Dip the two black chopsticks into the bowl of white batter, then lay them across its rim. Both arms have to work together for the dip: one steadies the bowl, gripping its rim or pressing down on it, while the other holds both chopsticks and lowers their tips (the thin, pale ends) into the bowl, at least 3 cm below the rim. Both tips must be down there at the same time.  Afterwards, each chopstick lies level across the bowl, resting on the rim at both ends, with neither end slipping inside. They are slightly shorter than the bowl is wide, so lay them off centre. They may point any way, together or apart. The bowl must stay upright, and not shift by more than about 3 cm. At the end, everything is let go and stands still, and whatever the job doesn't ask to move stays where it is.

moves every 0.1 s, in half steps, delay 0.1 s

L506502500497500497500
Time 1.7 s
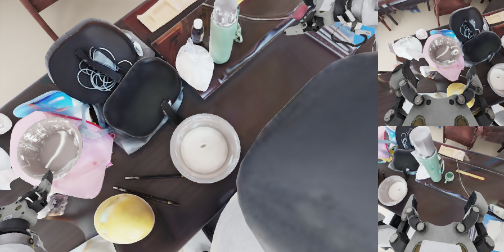C577 R568658366426558534544502590121e640665284 L406653255464559572590502543121e463661157

L510504501493500496500
L523508505484498491488e459454476
L533514506477498487488e444434473
L541520503468500487480
L546520507467498486486
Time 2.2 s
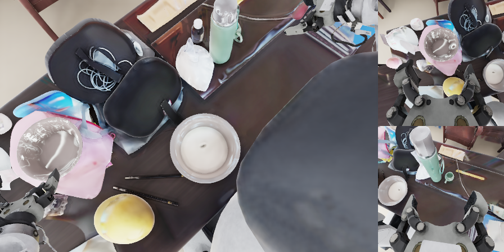C577 R568658366426558534544502590121e640665284 L413657255470574560589500545106e454650155

L547518508467498483480e428404504
L546518507467498483486e425374499
L538520500464498486480
L540518501465498484486
L540516504465496484480
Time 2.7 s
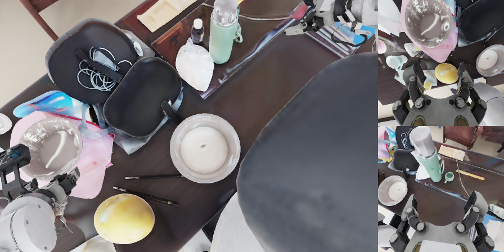C577 R568658366426558534544502590121e640665284 L427663257484593534588497548075e439627161

L538516503465496484486
L544522502464494483480e470402568
L547524505465492484486e479412576
L547530508467490486479
L550536508467488486486
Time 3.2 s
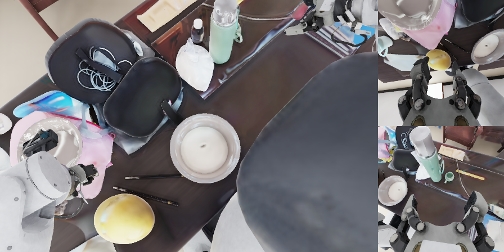C577 R568658366426558534544502590121e640665284 L439670258499600505584498554045e432608175

L531524504480492492492
L527528503487490496487
L540542507487482493488
L547548505484484494492e502492548
L540552504493480499495e501496531
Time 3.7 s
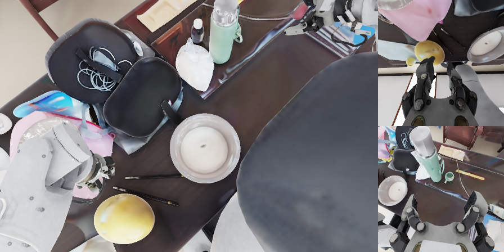C577 R568658366426558534544502590121e640665284 L450679259507599489577501564026e432603188

L531556504499472507500
L531550499500478506500
L517554496502470515500e526396557
L514566494502464521500e530420562
L509550490501474517500e523448549
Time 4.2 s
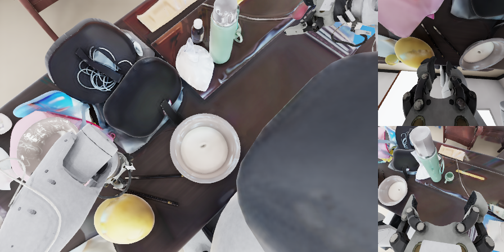C577 R568658366426558534544502590121e640665284 L458692262504600494561502579023e434593198

L512554490501474517500e516482545
L520560496504470517500
L524542495500482508500
L529544495499482507500e509514541
L527556506503472514500e521512563
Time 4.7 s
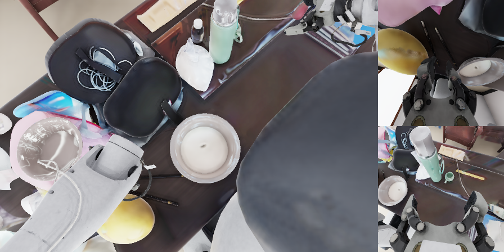C577 R568658366426558534544502590121e640665284 L461703262493600497540506591023e437592208

L521544495500484511500
L521544492499484510500
L526556502501472514500e533522571
L524546495498482509500e531512561
L517538496498486511500
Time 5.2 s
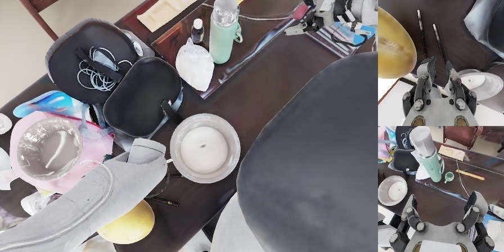C577 R568658366426558534544502590121e640665284 L468716261483598495521508597023e442597222

L514542502501478514500
L525546499499480510500
L514526499499490504500
L510520501499492504500
L509522502500490506500
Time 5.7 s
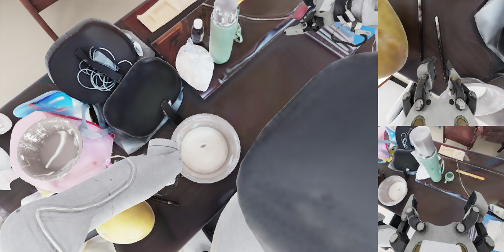C577 R568658366426558534544502590121e640665284 L470723262476597492505509599023e447603230

L516524501502490504500
L511520500502492504500
L510514501500494503500
L507512501500494503500
L504508501
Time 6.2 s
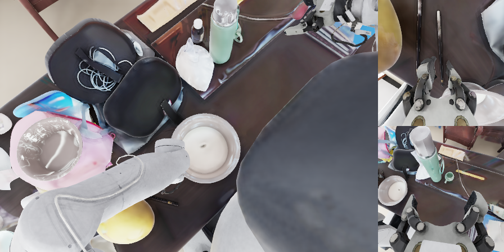C577 R568658366426558534544502590121e640665284 L472728262473596491498508600023e450607234

L506508500499496501500
L506510503500496503500
L509512502500496503500
L506508500
L504504501
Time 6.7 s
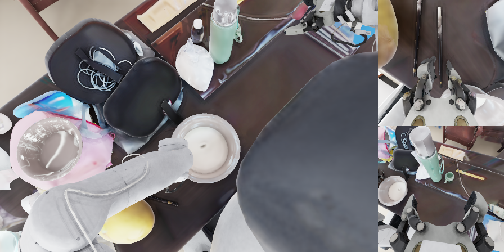C577 R568658366426558534544502590121e640665284 L473730262471595490495509599023e451609235

hold
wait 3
L501504499
L503508497
L503508497
L501508496
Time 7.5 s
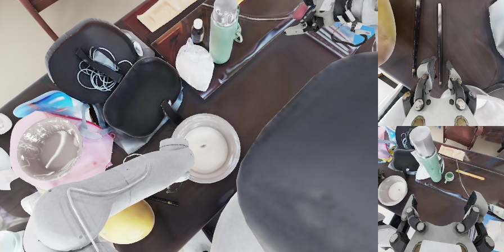C577 R568658366426558534544502590121e640665284 L474731262471595490495509599023e452610236

L501510496
L501508496
L503508494
L503510497
L501508496
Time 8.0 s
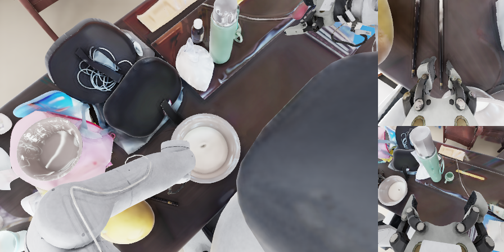C577 R568658366426558534544502590121e640665284 L475733261471595490495509599023e452612236

L500506497
L499508499
L499508499
L500508500
L500508500
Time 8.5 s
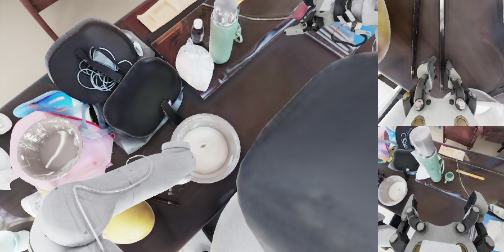C577 R568658366426558534544502590121e640665284 L475735261471595490495509599023e452613236

L500510500
L499508499
L499508499
L499508499
L500508500
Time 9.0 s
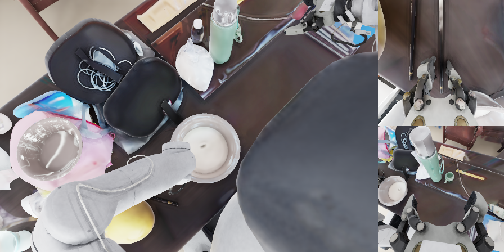C577 R568658366426558534544502590121e640665284 L475736261471595490495509599022e453615236

L500500500
hold
L500498500
L500496500
hold
L499498499500500500479
L499500499500500500479
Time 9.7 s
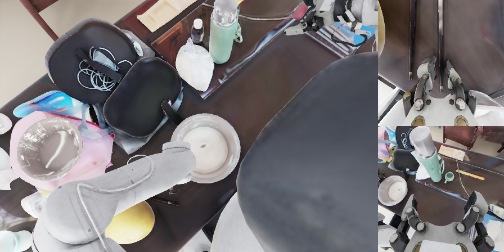C577 R568658366426558534544502590121e640665284 L475736261471595490495509599011e453614237

L499500499500500500489
L497500500500500500495
L497500500500500500495
L500500500500500500495
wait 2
L499492499500502500495
L499486499500504500495
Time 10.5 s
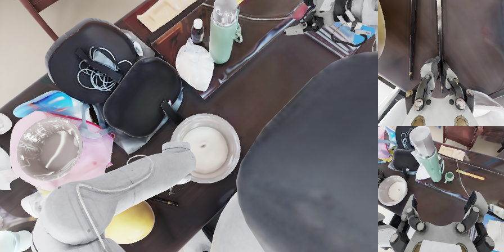C577 R568658366426558534544502590121e640665284 L475736261471595490495509599006e453614236

L496486499500514500495
L496488499500522500495
L493490493499528501495
L491490492499532501495
L479492478487528502495
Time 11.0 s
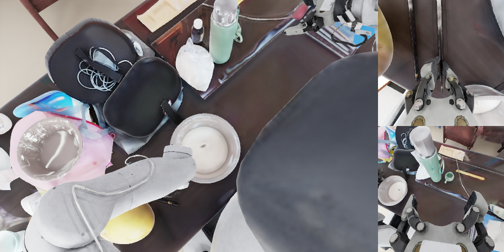C577 R568658366426558534544502590121e640665284 L474733260470595496516509598006e452610236

L469492469480520504495
L475494483489510503495e494494495
L482500487489506503495e497502497
L484504482486504503495
L484506482489502503495
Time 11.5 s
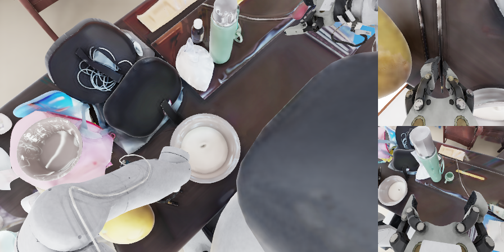C577 R568658366426558534544502590121e640665284 L467732255466593486526523594006e452608236

L487504485490502502495
L491504486490502502495
L495504493e516492515
L500508494e518494516
L497508500
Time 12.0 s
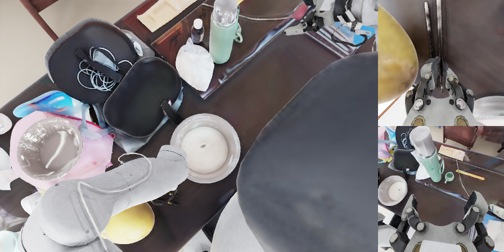C577 R568658366426558534544502590121e640665284 L465733252465592481527529592006e453608237

L499512501
L501510501
L503508500
L503508500e513498512
L503506500e513498512
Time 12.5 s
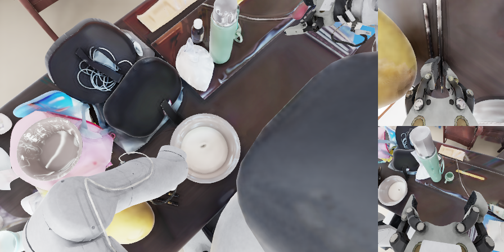C577 R568658366426558534544502590121e640665284 L465735252465592481526529592006e454608238

hold
hold
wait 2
R495508493499500499500 L501500501500500500514
R491514486496500496500 L501500501500500500509
R479532467493500490489e533474484 L500496503500500500506
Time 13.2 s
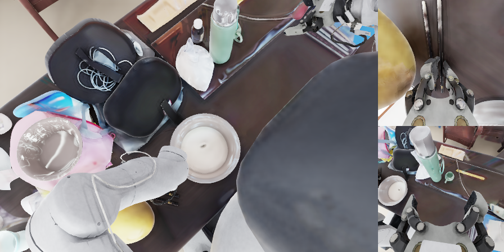C577 R568660365427559534544503590121e641664284 L465735252464592481527529592015e456608240

R471544455491500486489e543464480 L500490503
R479538461491498486492 L501490501
R477536463492498488487 L511486500500502500504e512482508
R474542457491500486488e530464497 L521482498501502501500e515478511
R468548446488498486492e537454501 L524478500504502501500
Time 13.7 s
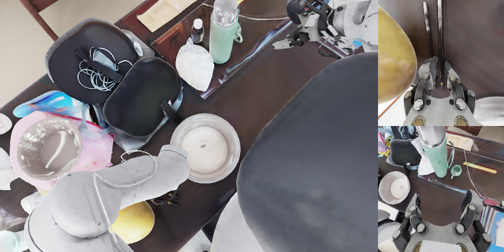C577 R561668356433568530546506589100e646659282 L467732252464591482527529592017e457606241

R471552446489498482487 L542486490510504504518
R468552446488498484489 L557494482516506506517
R465548446488498484493 L571500470514508505511
R467548448489498485489e516460536 L555502467513506504515
R465546446489498485490e515454543 L542504466513506504514
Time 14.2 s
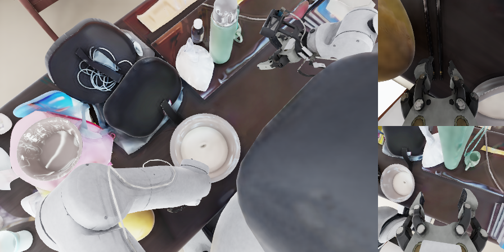C577 R553681344443579523548509587084e650651287 L478730249458591496528517594039e461606244

R471552446488498484494 L534504466512506505509
R468548446489496485491 L529504472507506504506
R468546449489498485491 L520504481504504501505e499524499
R467544450489498485494 L512504487504502501500e496520496
R467544450488496486492e474450582 L509504490
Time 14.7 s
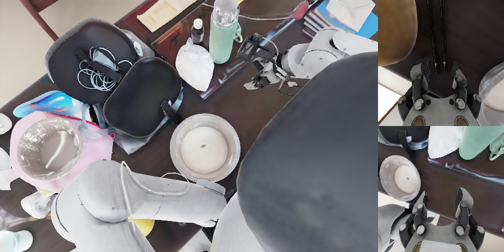C577 R546693331455588514550512586070e649644300 L483731244455589505531510595052e463611245

R468544452488496486493e464458581 L505502494
R473544459492498485495
R467542459491500486492
R461540456490500488493
R459536456488500492500
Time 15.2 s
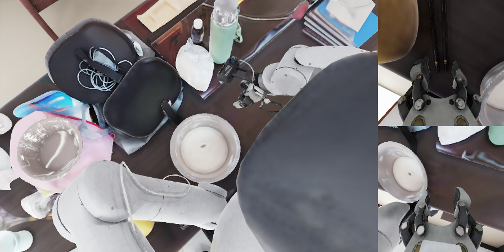C577 R539706319467594505552514584057e639644312 L484731243455589505531510595052e463612245

R470522470493500496500
R478518474493500496495e469516513
R482520475494500495495e471510517
R482520481494500495500
R485516484496500496500
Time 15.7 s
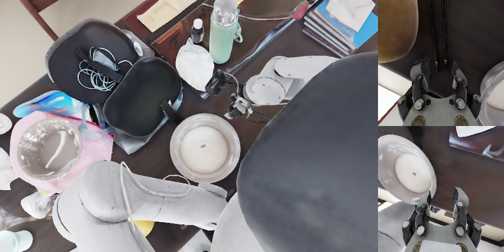C577 R534711312472596499553516583052e630652314 L484731243455589505531510595052e463612245

R488512486
R490510488497500497500e485498513
R494508492e487490518
R494504500
R499506499500500497500
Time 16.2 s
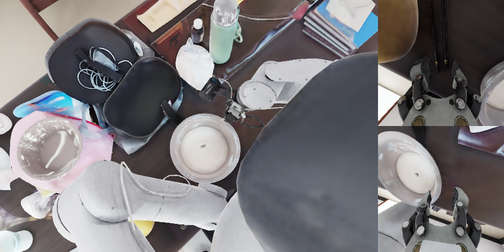C577 R532714309474596497553517583052e626653316 L484731243455589505531510595052e463612245

R496508496
R494506495497500497500
R495506493e489494512
R496504496e492488514
hold
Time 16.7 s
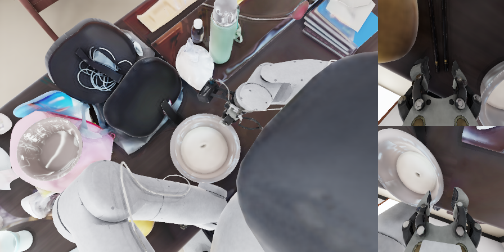C577 R531715307476597495553518583052e625653317 L484731243455589505531510595052e463612245

R500500503
R500502503
hold
hold
hold
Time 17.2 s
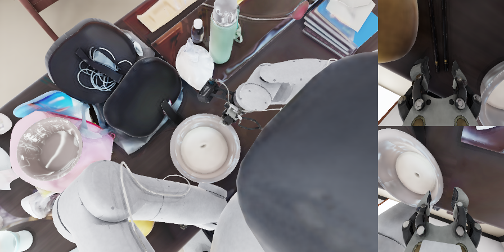C577 R531715308476597495553517583052e624653318 L484731243455589505531510595052e463612245

hold
L501504499
L500508497
L500512497
L499512499500502500500
L500512497
L498512496
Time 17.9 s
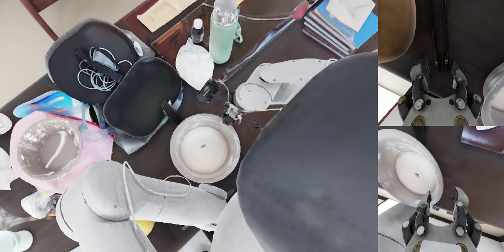C577 R531715308476597495553517583052e624652318 L484733243455589505532510594052e464614245

L499510499
L499508501
L499508501
L500510500
L499510499
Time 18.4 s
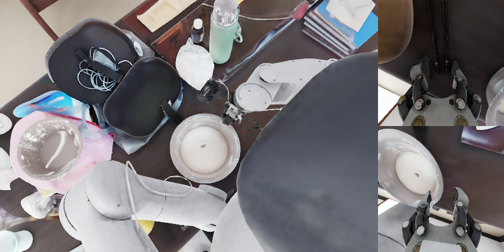C577 R531715308476597495553517583052e624652318 L484735242455589505532510594052e464616245

L499508501
L499508501
L500500500
hold
L500498500
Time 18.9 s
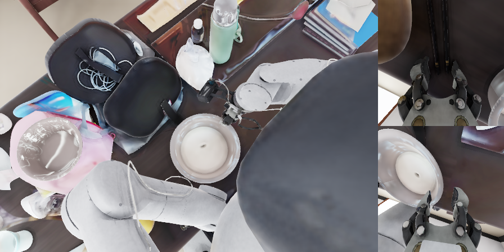C577 R531715308476597495553517583052e624652318 L485736242455589506533511594052e464617246

hold
L500502500500500500460
L499504501500500500460
L499504501500500500461
L497502500500500500480
L497502500500500500488
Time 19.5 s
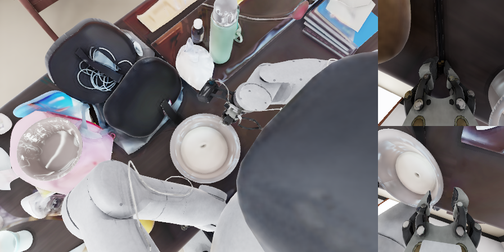C577 R531715308476597495553517583052e624653318 L485736242455589506533510594013e464617246

L497502500500500500488
R499504499 L497492500500500500488
R499510499 L497482500
R496522496 L499470501497508494490
R493534493 L500464503494516489490
